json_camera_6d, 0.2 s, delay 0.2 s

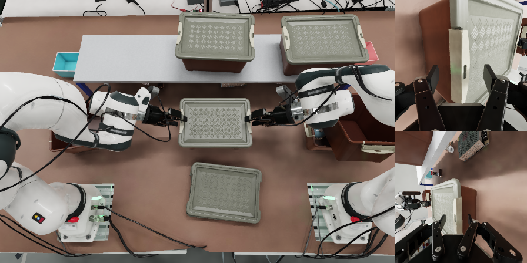R 215 -41 964, -75 15 64, 66 26 71, 63. L -69 -41 973, 79 16 60, 62 -26 -74, 64. Camera 1036, -3 -32 -95
{"right": {"position": [0.215, -0.041, 0.964], "rotation": [0.062, -0.955, 0.289, 0.655, 0.257, 0.710], "gripper": 0.063}, "left": {"position": [-0.069, -0.041, 0.973], "rotation": [-0.032, -0.953, 0.301, 0.616, -0.256, -0.745], "gripper": 0.064}}

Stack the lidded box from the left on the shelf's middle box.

{"right": {"position": [0.212, -0.041, 0.969], "rotation": [0.061, -0.954, 0.293, 0.659, 0.259, 0.706], "gripper": 0.062}, "left": {"position": [-0.067, -0.041, 0.977], "rotation": [-0.030, -0.954, 0.298, 0.622, -0.251, -0.742], "gripper": 0.063}}
